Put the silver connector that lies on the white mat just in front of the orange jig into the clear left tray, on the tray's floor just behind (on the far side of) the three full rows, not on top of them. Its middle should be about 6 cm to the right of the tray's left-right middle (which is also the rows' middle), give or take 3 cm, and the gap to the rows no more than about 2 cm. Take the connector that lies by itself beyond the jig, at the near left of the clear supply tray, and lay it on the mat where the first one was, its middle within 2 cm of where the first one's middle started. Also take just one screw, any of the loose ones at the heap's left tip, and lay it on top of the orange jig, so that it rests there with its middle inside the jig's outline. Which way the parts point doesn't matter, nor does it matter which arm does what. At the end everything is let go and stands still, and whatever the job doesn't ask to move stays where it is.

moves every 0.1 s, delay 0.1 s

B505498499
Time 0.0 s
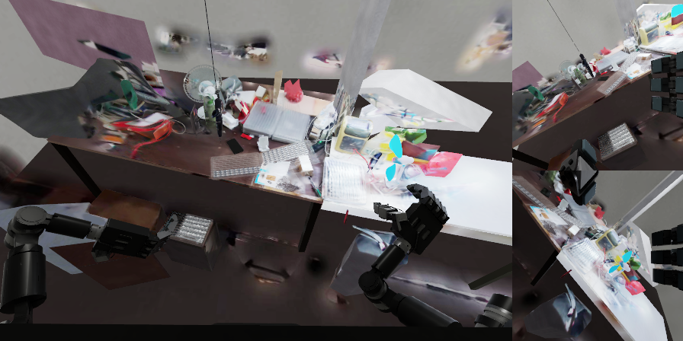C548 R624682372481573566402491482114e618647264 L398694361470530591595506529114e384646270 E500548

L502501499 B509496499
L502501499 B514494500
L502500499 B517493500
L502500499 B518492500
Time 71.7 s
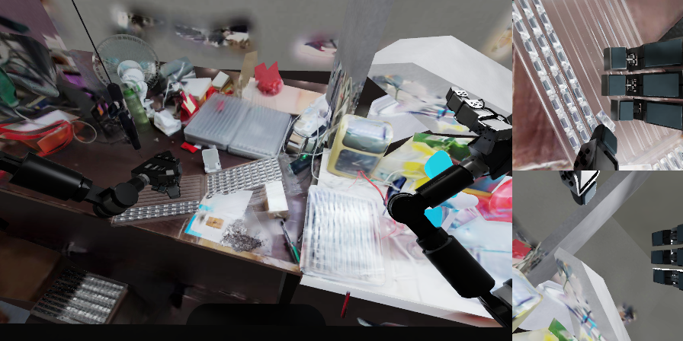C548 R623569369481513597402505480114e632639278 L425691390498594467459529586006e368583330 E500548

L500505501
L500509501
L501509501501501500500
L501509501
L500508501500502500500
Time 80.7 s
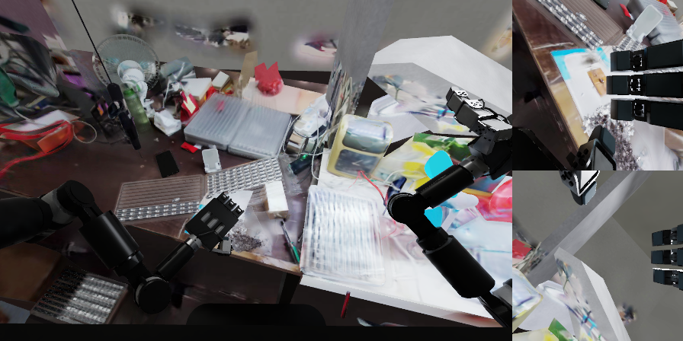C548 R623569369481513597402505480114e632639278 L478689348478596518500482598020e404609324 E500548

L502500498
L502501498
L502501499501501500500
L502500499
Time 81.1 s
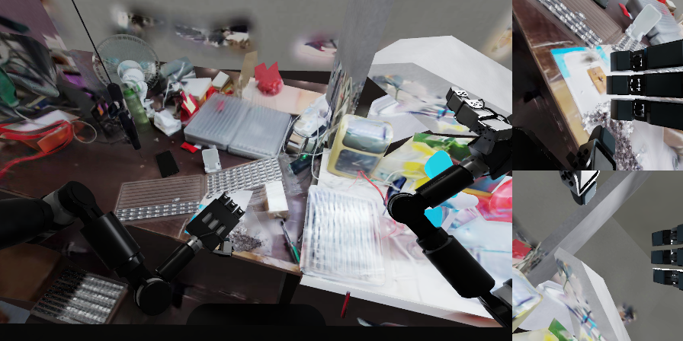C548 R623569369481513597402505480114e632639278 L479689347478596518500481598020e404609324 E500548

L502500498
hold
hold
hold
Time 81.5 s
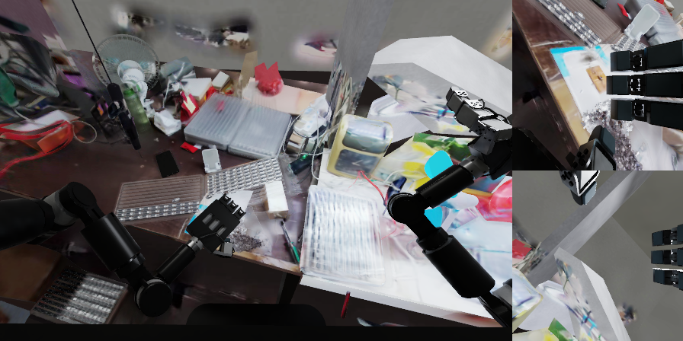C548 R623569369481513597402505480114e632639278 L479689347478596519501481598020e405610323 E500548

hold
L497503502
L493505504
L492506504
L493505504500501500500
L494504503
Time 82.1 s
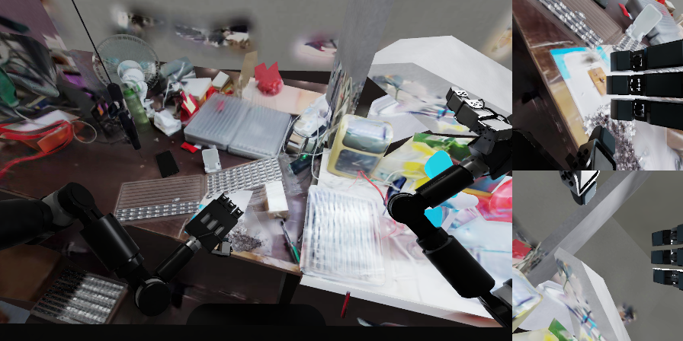C548 R623569369481513597402505480114e632639278 L477691348479596519501481598020e403610323 E500548

L494504503
L495504502
L496503503
L497503502
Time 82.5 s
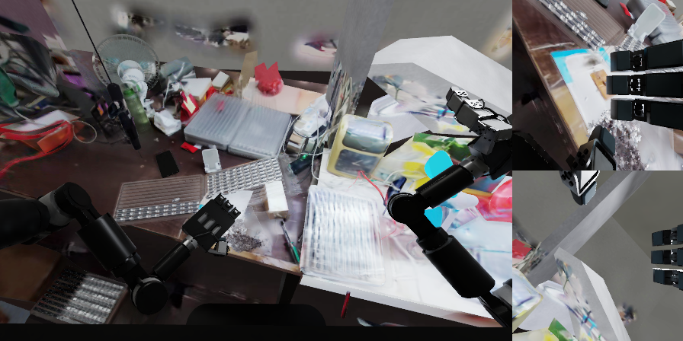C548 R623569369481513597402505480114e632639278 L475692349479596519502480598020e402610323 E500548

L497503501
L498503501
L498503502500501501500
L498503502
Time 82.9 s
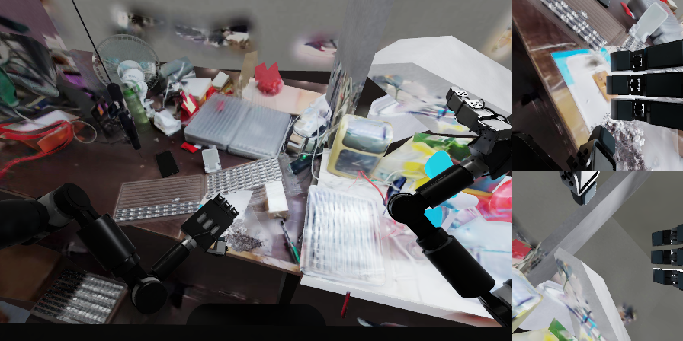C548 R623569369481513597402505480114e632639278 L474694350479596519502481598020e401610323 E500548

L498502501
L498502501
L498503501
L499502501
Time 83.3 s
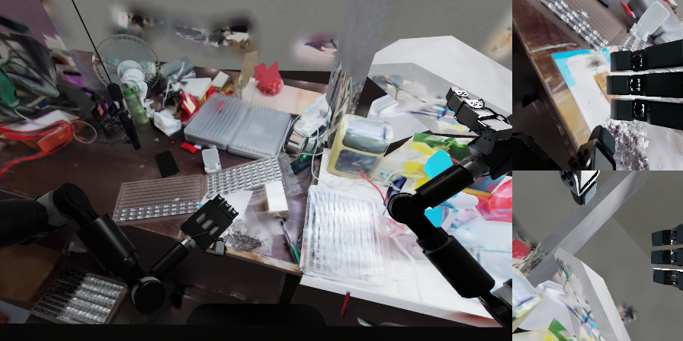C548 R623569369481513597402505480114e632639278 L473695350478596520503480598020e401610323 E500548

L499502501
L498502501
L498502501
L499502501
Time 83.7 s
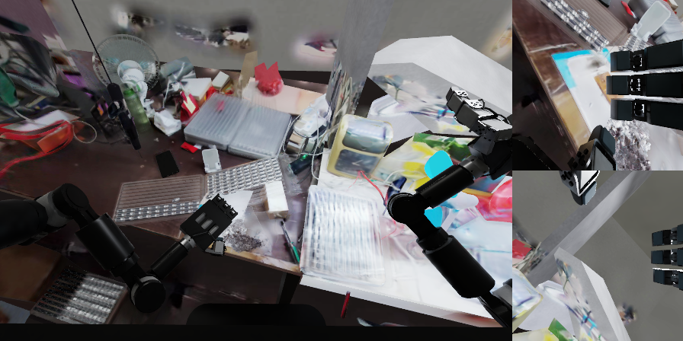C548 R623569369481513597402505480114e632639278 L473695351478596520503480598020e400610323 E500548

L499502501
L498502501
L498502501
L499502500
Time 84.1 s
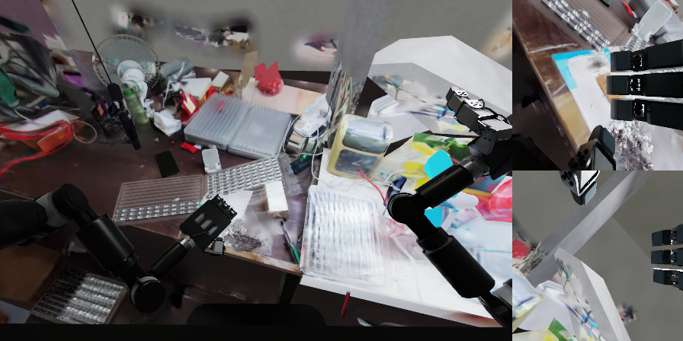C548 R623569369481513597402505480114e632639278 L472696351478596520503480598020e400611323 E500548

L499502500
hold
hold
hold
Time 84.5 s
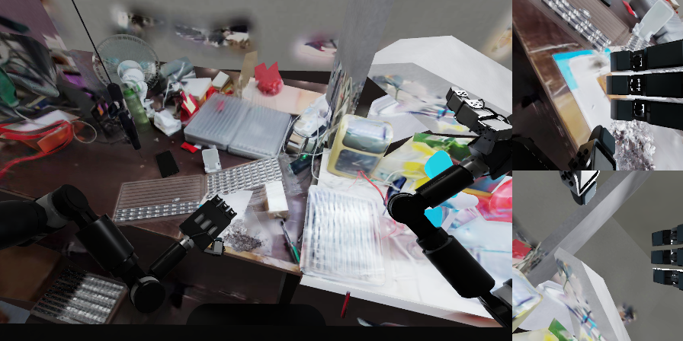C548 R623569369481513597402505480114e632639278 L472697351478596520503480598020e400611323 E500548

hold
L499500501
L498500502
L498501502
L498501501
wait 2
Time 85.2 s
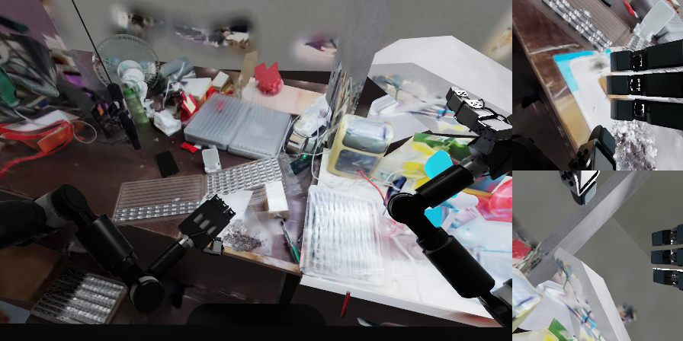C548 R623569369481513597402505480114e632639278 L471697351478596520503481598020e400611323 E500548

hold
hold
L500501501
L500502501
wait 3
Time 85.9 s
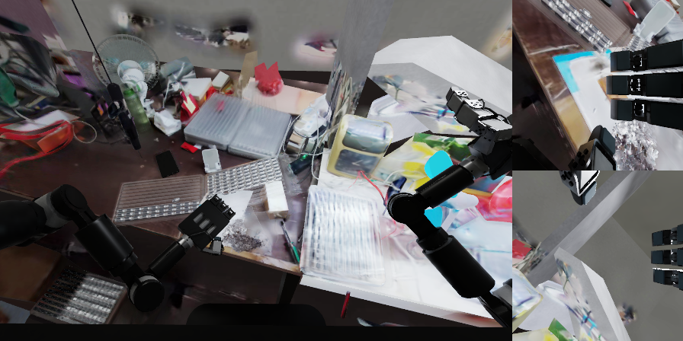C548 R623569369481513597402505480114e632639278 L471697352478596520503480598020e399611323 E500548

hold
hold
L501501499
L501502499
L500502499
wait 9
L500501498500502500500
L499501496500504500500
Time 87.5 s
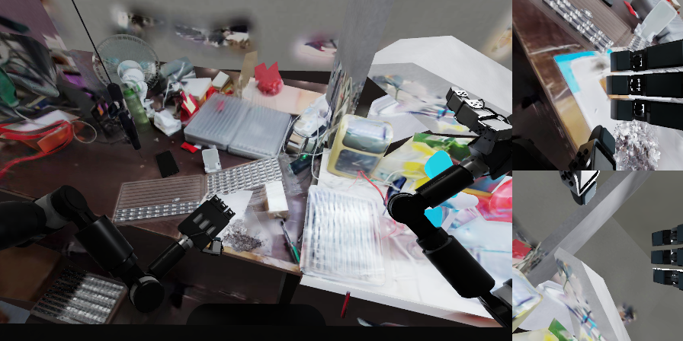C548 R623569369481513597402505480114e632639278 L471698352478596520503480598020e399611323 E500548

L499501497500504500500
L499500498
L499500498500506500500
L500501497500509500500
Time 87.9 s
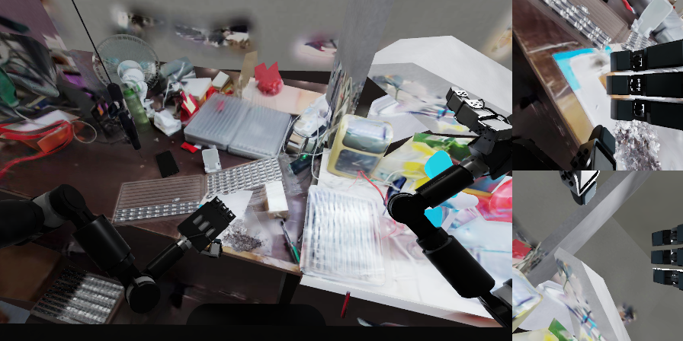C548 R623569369481513597402505480114e632639278 L471698350480596521509481598020e398610323 E500548

L499501497500509501500
L500500498500507500500
L501500500501506500500
L501501500500506500500
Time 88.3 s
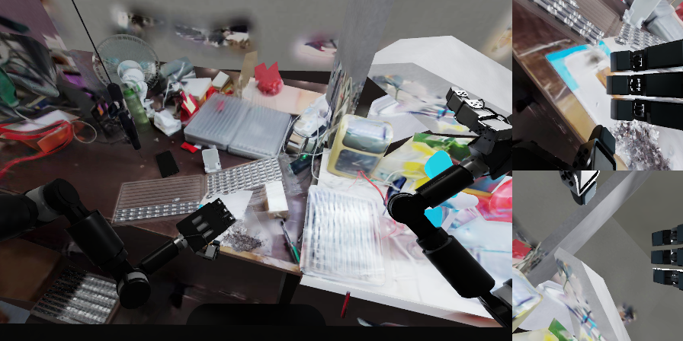C548 R623569369481513597402505480114e632639278 L471698349483596523520481596020e396608325 E500548

L501501500500506500500
L502500501501506500500
L502500500500506500500
L502501500500507501500
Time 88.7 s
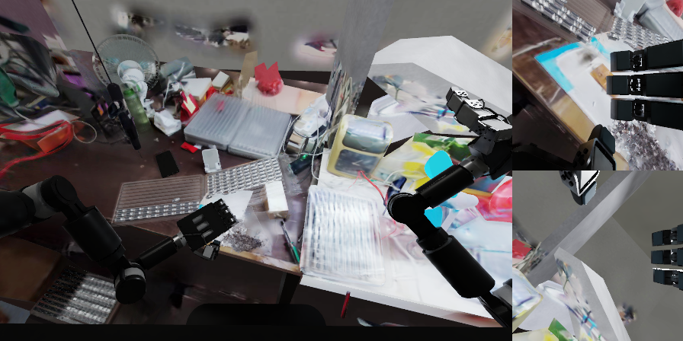C548 R623569369481513597402505480114e632639278 L472698349485596525529480594020e395606326 E500548

L502500501500507500500
L502500501500506500500
L502500500501506500500
L502500500501506500500
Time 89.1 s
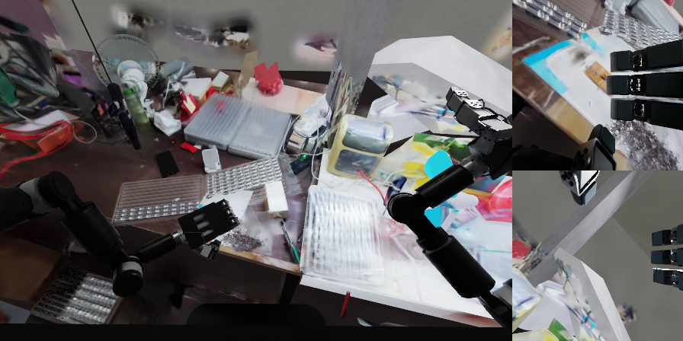C548 R623569369481513597402505480114e632639278 L473698349488596526538481590020e394604327 E500548

L501501500500504501500
hold
hold
hold
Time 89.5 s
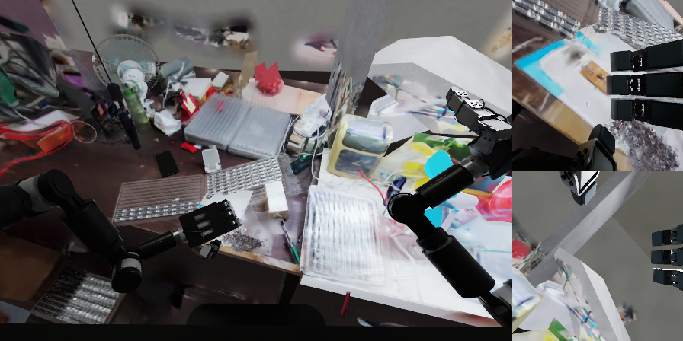C548 R623569369481513597402505480114e632639278 L474698349488596527542481589020e394603327 E500548

hold
L500500500
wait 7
L499500498
L499501495
L499501494
L498500494
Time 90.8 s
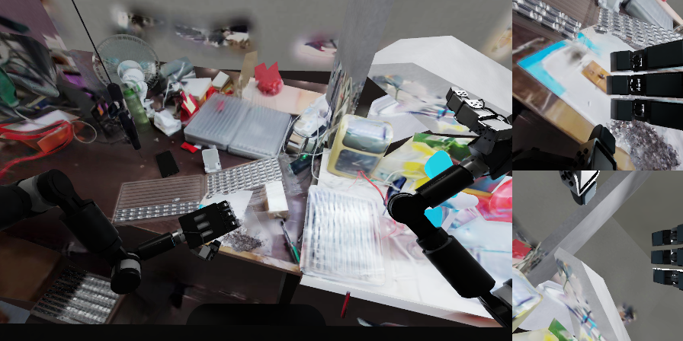C548 R623569369481513597402505480114e632639278 L473698348488595527542480588020e394603327 E500548

L499500497
hold
L500499500
L500497501
L500495502
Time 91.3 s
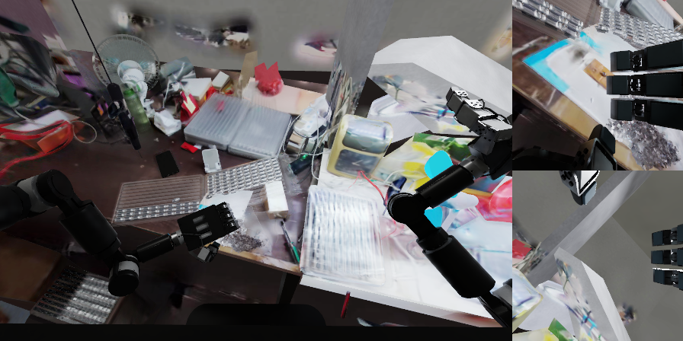C548 R623569369481513597402505480114e632639278 L473698346488596527542481589020e394603327 E500548

L500495500
L501497497499499498500
L502500495497498497500
L502500494497497497500
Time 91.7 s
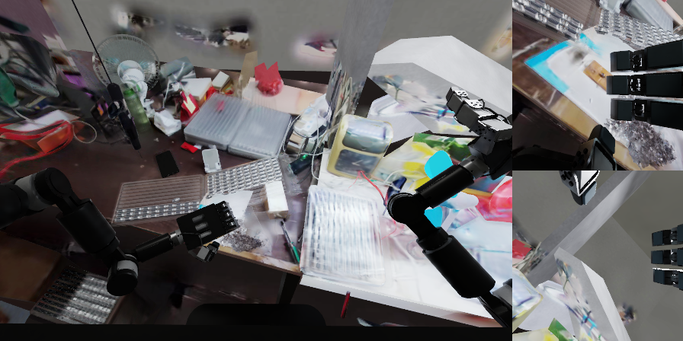C548 R623569369481513597402505480114e632639278 L473696346489596526541481589020e393603328 E500548

L502500494498497497500
L502500495498498498500
L502500496498498498500
L502500496498498498500
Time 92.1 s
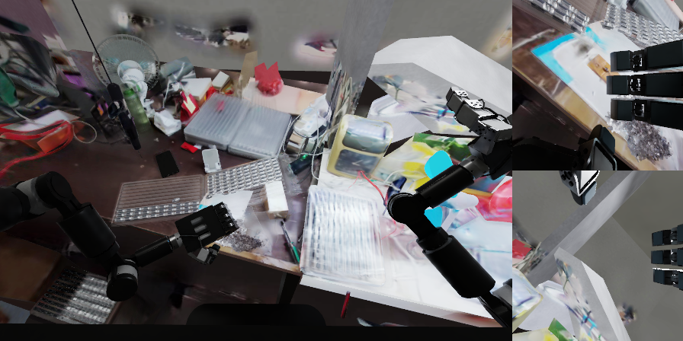C548 R623569369481513597402505480114e632639278 L473697344491597522537483591020e393605326 E500548

L501500496499499498500
L501500497499499498500
L501500497
L501501498499499499500
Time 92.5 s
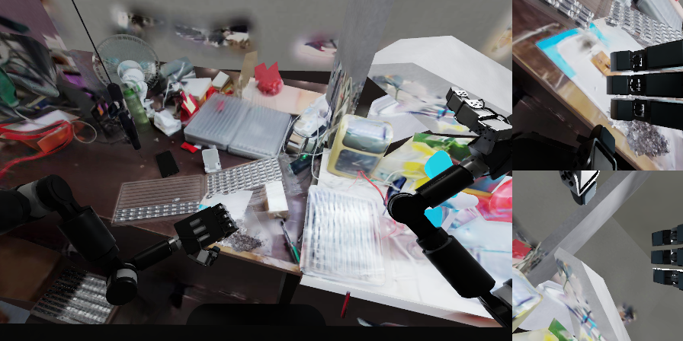C548 R623569369481513597402505480114e632639278 L473697342493598520535484592020e393606326 E500548

L501502498498499498500
L501501498
L501501498499499499500
L501501498499498498500
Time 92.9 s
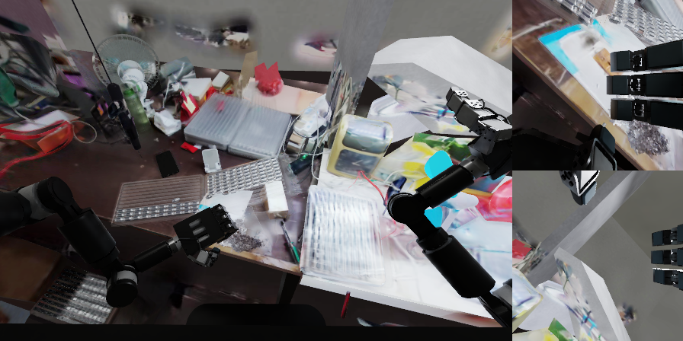C548 R623569369481513597402505480114e632639278 L473698341494598518533485593020e393607325 E500548

L501501498
L501501498499499499500
L501501498498499499500
L501501498499499498500
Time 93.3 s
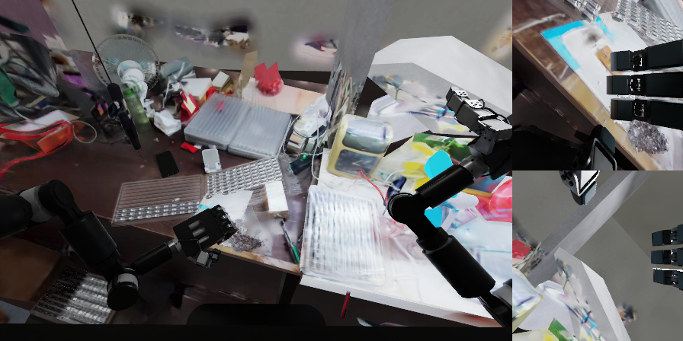C548 R623569369481513597402505480114e632639278 L474698341496599516531486594020e393608324 E500548

L501501498499499498500
L501501498
L501501499499499499500
hold
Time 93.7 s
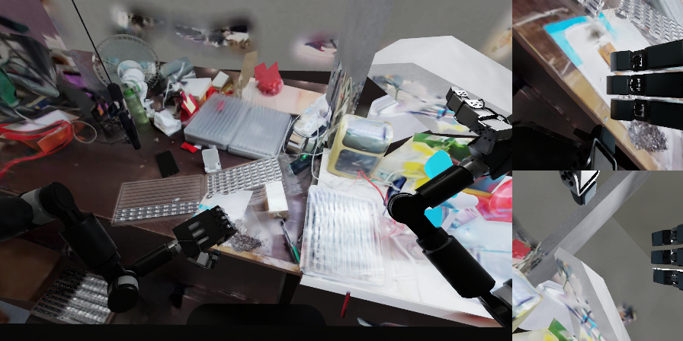C548 R623569369481513597402505480114e632639278 L474699340498599515530487595020e393609324 E500548

hold
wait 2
L501501500
L501502500
L501502501
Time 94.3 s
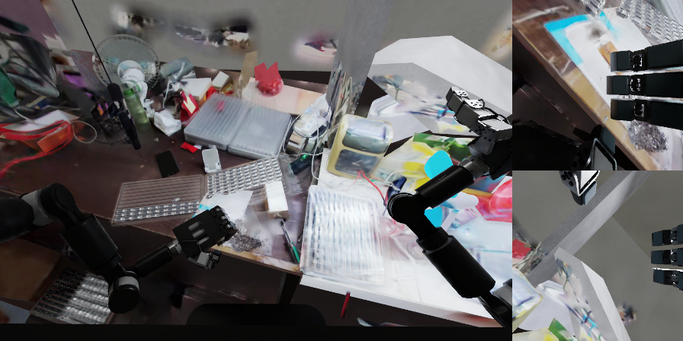C548 R623569369481513597402505480114e632639278 L474699340498599514529487595020e393610323 E500548

L501502501
L501502501
L502502501
L502502501
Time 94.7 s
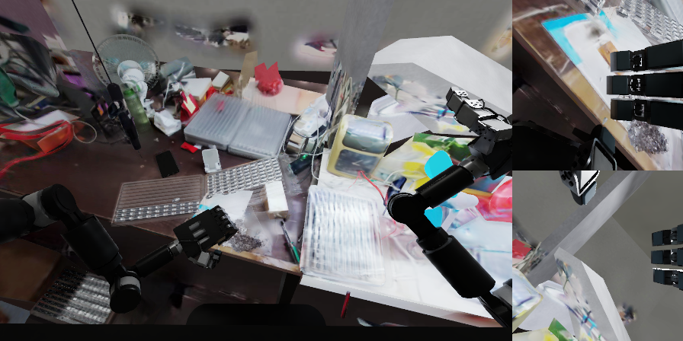C548 R623569369481513597402505480114e632639278 L474699340498599514529487595020e394610323 E500548

L501502501
L501503501
L501503501
L501502500
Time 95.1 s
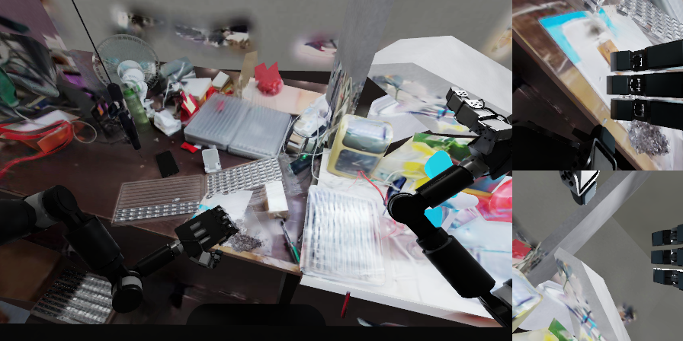C548 R623569369481513597402505480114e632639278 L475700341498599514529487595020e394611323 E500548

hold
hold
hold
hold
hold
L499500500
hold
hold
hold
hold
hold
L499501500
L499501499
hold
hold
hold
hold
L499500501
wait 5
L499501500
hold
hold
hold
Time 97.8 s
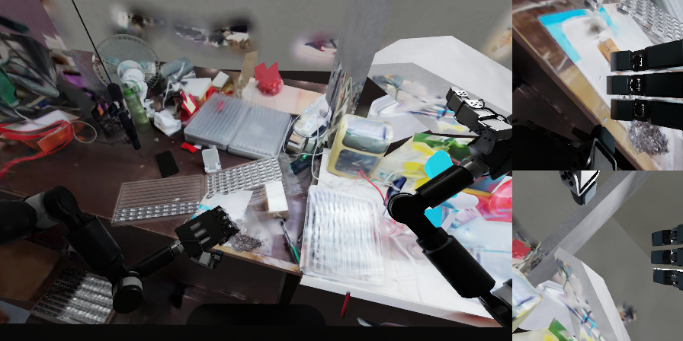C548 R623569369481513597402505480114e632639278 L475700341499599514529487595020e395611322 E500548

hold
hold
L499500500
hold
hold
hold
hold
L499501501
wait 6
L499500500
hold
hold
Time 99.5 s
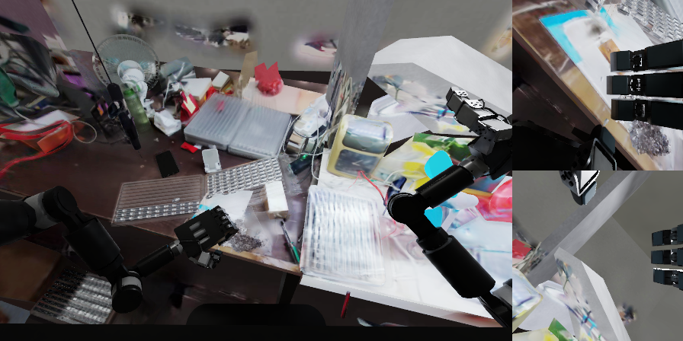C548 R623569369481513597402505480114e632639278 L475701341499599514529487595020e394611322 E500548

hold
hold
hold
L501500500
hold
hold
hold
hold
hold
L501500500
hold
hold
hold
hold
L501500500
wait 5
L501500500
L502500500
hold
hold
hold
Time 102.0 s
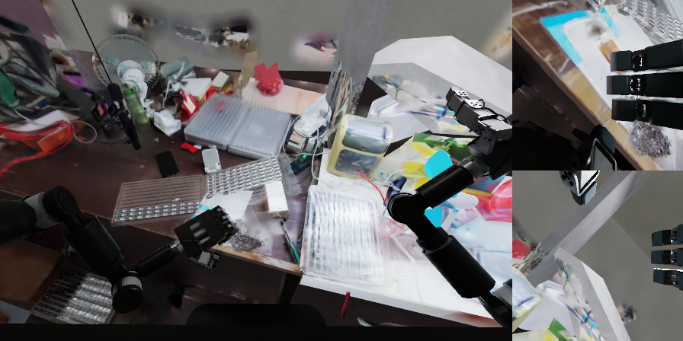C548 R623569369481513597402505480114e632639278 L474701341498599514529487595020e394611322 E500548

hold
L501499499
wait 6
L500501500
hold
hold
hold
hold
L500501501
L501501501
hold
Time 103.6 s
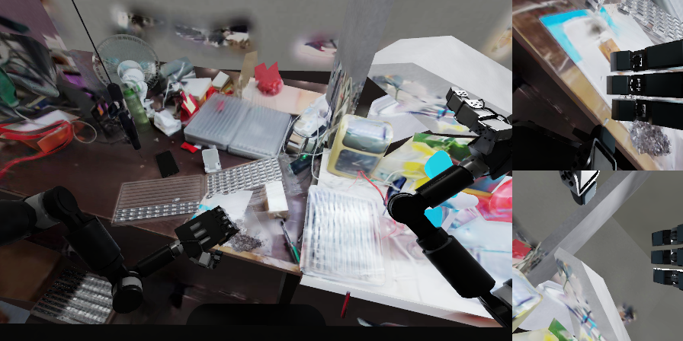C548 R623569369481513597402505480114e632639278 L475701341498599514529487595020e394611322 E500548

hold
hold
hold
hold
L500500501
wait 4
L500501500
L499502500
L499502500500500500491
L500502500500500500491
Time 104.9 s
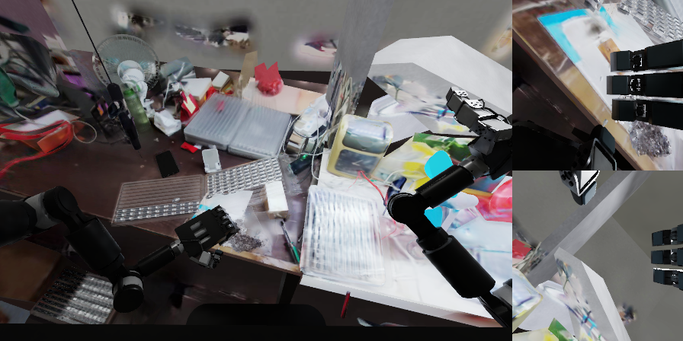C548 R623569369481513597402505480114e632639278 L475701341499599514529487595015e395611322 E500548

hold
hold
hold
hold
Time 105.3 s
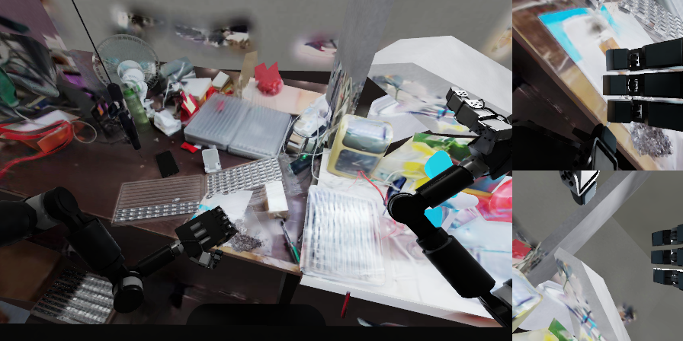C548 R623569369481513597402505480114e632639278 L475701341499599514529487595010e395612322 E500548

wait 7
L500500500501500500510
L500500500501500501510
L500499499
L500497499
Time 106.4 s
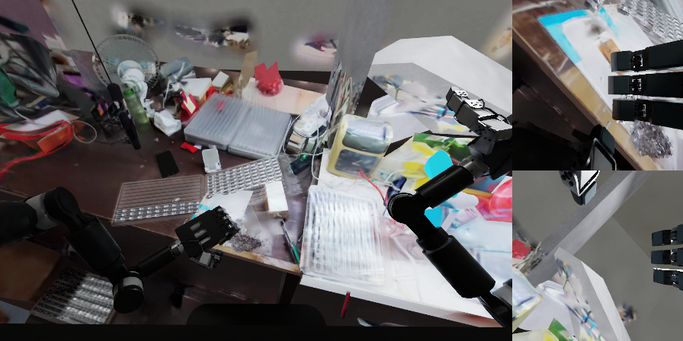C548 R623569369481513597402505480114e632639278 L475701341498599515529486595020e395612322 E500548

L501494497
L501492496
L500496498
L499501500
